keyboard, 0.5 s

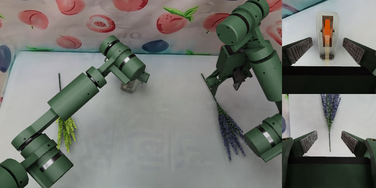R 277 801 429, 6 100 -6, -97 4 -26, 70. L -35 891 536, 13 94 30, 91 0 -41, 83. Camera 921, 0 89 46, 100 0 0

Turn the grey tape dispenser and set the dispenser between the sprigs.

R> z2 L> d1 f4 w2 x59
